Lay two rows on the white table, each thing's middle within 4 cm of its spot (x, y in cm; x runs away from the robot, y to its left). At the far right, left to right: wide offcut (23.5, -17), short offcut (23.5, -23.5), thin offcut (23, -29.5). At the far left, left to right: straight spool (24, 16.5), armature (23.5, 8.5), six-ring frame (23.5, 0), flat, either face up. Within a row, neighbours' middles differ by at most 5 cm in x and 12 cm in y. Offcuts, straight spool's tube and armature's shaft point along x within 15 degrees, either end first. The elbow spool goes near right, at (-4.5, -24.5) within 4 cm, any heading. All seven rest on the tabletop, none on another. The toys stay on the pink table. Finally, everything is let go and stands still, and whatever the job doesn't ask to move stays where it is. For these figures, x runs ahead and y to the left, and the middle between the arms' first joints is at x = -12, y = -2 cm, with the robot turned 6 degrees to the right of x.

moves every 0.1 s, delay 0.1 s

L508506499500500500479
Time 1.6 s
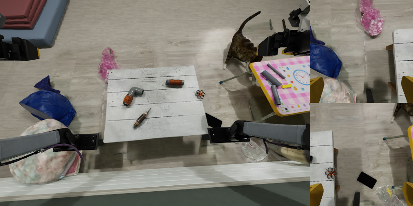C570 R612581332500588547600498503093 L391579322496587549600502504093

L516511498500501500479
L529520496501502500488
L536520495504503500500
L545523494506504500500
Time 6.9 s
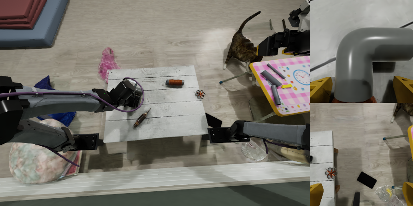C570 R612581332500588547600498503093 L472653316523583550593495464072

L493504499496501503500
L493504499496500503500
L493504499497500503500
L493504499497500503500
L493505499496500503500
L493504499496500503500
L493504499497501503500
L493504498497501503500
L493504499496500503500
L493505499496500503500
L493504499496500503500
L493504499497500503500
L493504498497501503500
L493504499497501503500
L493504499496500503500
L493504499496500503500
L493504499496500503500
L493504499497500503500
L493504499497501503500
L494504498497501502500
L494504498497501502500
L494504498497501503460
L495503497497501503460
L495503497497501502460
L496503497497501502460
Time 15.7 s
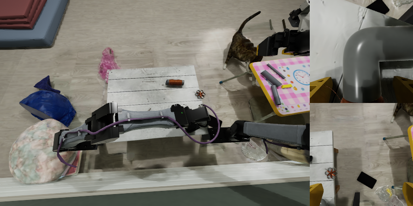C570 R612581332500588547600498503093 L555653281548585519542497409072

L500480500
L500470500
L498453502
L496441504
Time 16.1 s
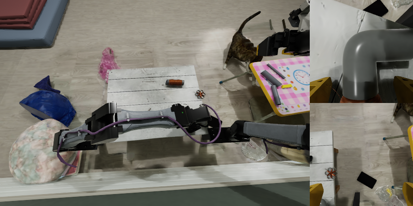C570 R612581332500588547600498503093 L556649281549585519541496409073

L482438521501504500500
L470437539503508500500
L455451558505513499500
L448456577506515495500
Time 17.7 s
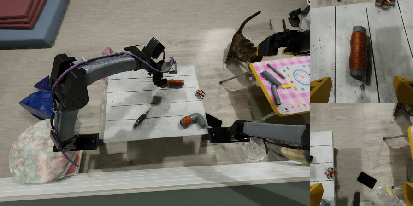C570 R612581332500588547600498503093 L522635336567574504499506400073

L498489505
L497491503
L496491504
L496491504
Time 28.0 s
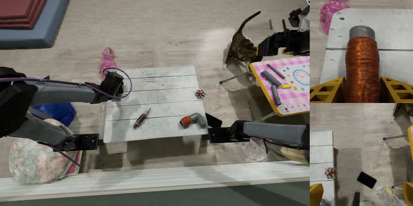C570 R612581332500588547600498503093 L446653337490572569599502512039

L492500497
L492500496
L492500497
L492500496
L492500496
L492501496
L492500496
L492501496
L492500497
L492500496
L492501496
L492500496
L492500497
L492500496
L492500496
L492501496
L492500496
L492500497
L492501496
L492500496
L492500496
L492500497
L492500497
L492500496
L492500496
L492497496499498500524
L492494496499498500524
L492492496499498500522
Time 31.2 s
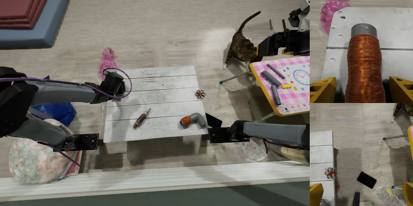C570 R612581332500588547600498503093 L445653335489573567599504512061

L499434498501499498500
L514428483495507497500
L524433465488515498500
L537455441477525500500
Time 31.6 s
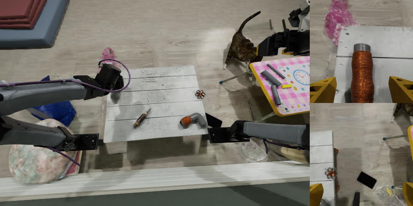C570 R612581332500588547600498503093 L448638336492573568599502510061

L543475426470532503500
L543491417466535507500
L542497414465537509500
L541500417466537512500
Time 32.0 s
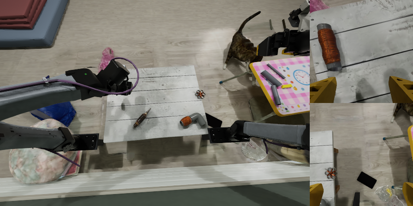C570 R612581332500588547600498503093 L468629315511588546597501475061

L538503420467536515500
L530501428471531515500
L523497436475527514500
L511493448482519511500
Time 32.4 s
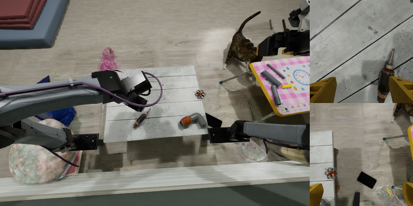C570 R612581332500588547600498503093 L484632295509598518583503444061

L505491458486513508500
L499489468490508506500
L498489476493504504500
L495489483495502503500
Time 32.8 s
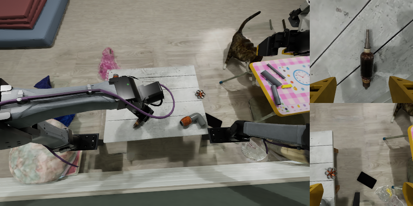C570 R612581332500588547600498503093 L489633286506599510576502435061

L492489487495501503500
L491488491495500502500
L491488493496500502500
L491488492496500501500
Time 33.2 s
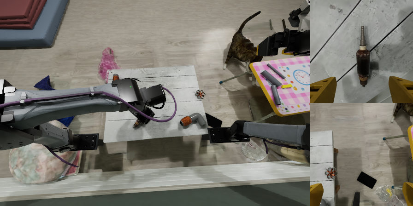C570 R612581332500588547600498503093 L489633285505599510575503434061

L491488493496500501500
L491488493496500501500
L491488493496500501500
L491488493496500501500
L491488493496500501500
L492489494496500501500
L494489496
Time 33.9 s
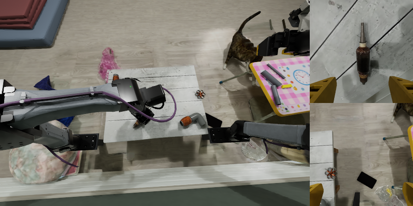C570 R612581332500588547600498503093 L488633284503600507575502434061

L496491497
L497492498
L498492499
L498492499
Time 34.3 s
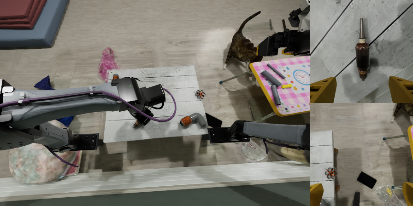C570 R612581332500588547600498503093 L488632283502600505575502434061

L498492500
L498493500
L498493500
L498493499
L498493499
L498493500
L498493500
L498493500
L498493499
L497504497501500499496
L495515495
L494529494
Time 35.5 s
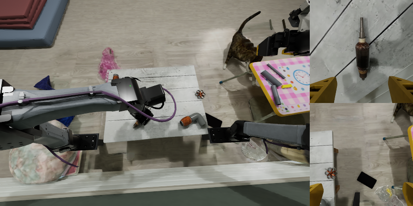C570 R612581332500588547600498503093 L487633283501600505575502434058

L495539494501499498500
L502537497502499495500
L508534499503499494500
L511530502503499493500
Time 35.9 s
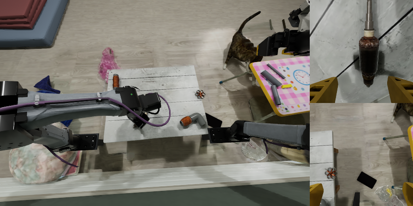C570 R612581332500588547600498503093 L483644281499600504575504434058

L510529502502499495500
L507529502501499497500
L505529501
L503526500
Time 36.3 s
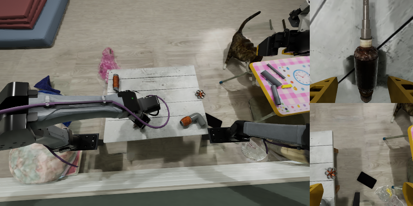C570 R612581332500588547600498503093 L485650281502600505575502434058

L502524500
L501521500
L500521499
L499515499
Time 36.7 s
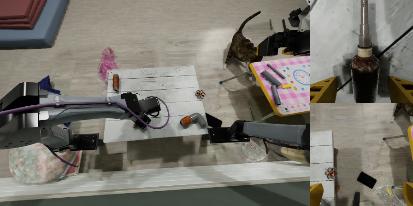C570 R612581332500588547600498503093 L485653281503600506575502434058

L499510499
L498508499
L498508499
L499508499
L500508499
L500508499
L499508499
L498508499
L498508498
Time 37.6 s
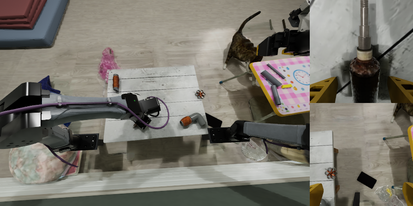C570 R612581332500588547600498503093 L486654281503600506575501434058

L498507499
L499506499
L499506499
L498506499
L498506499
L498506499
L498506499
L498506499
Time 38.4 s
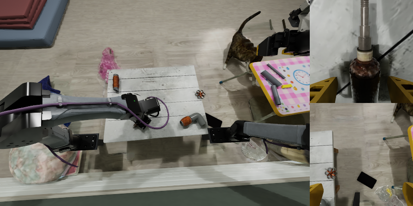C570 R612581332500588547600498503093 L485654281503600506576501435058

L498506499
L499504499
L499504499
L499504499500500500460
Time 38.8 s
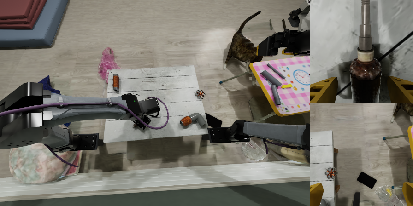C570 R612581332500588547600498503093 L485655281503600506576501435058

L499503499500500500460
L498503499500500501460
L497501499500500501471
L497501499500500501471
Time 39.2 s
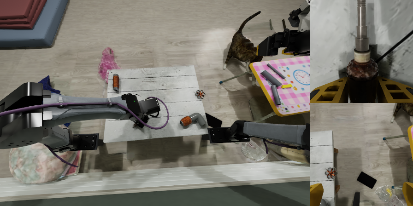C570 R612581332500588547600498503093 L486655281504600505576501435029

L497502499500500501471
L497492499
L497483499
L498467500
L498451500
L496433511501496500490
L496419522502491497490
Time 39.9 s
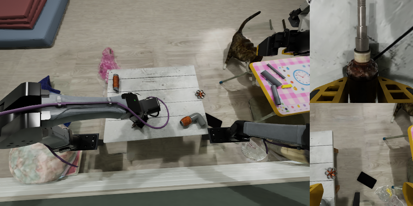C570 R612581332500588547600498503093 L485652281500600504576503435029

L487423542503482496490
L474434560502473497490
L464454571502467500490
L461467573501466501490
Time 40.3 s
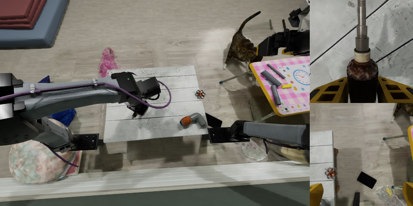C570 R612581332500588547600498503093 L482635298503600505589500454029

L465478571501467501490
L469488571501467502490
L472499566501469502490
L473504561501470502490
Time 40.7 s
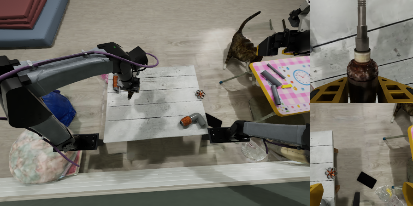C570 R612581332500588547600498503093 L474634319501600505599500485029

L479511546502476501490
L485515536503482501490
L492517524504489500490
L498518519506494499490
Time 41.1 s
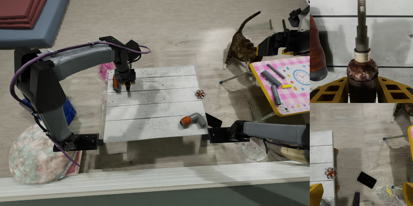C570 R612581332500588547600498503093 L467643332497600501599503510029

L500517514506497499490
L499517510505498500490
L499513511505499500490
L499510511505499499490
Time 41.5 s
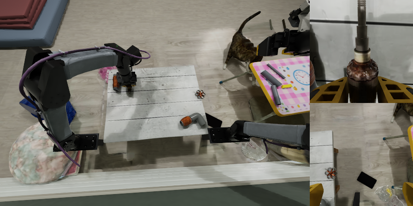C570 R612581332500588547600498503093 L467652333497600501599503512029

L499506511505499499490
L499504511505499500490
L499503511505499500490
L498503509504499500490
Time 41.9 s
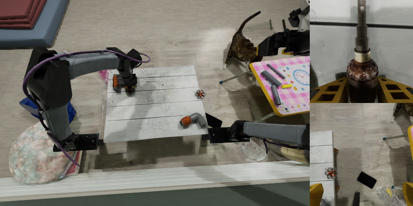C570 R612581332500588547600498503093 L467654333498600502599502512029

L498502509504499500490
L498500509504499501490
L498500509504499501490
L497500509504499501490
L497500509504499501490
L497500509504499501490
L497500509504499501490
L497500508504500501490
L497500508504500501490
L497500508503500501490
R508505499500500500460 L497496508503500501522
R517510498499500500460 L497491507503500501522
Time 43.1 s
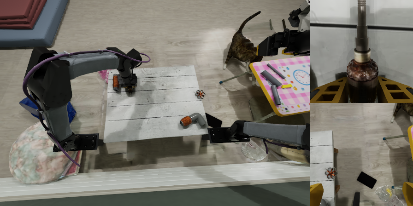C570 R612581332500588547600498503075 L467654333498600503599502512030

R530519496498500500475 L497490507503500501520
R537524496497499500500 L496489506
R547531496495499500500 L496480506
R553535498493498500500 L496471506
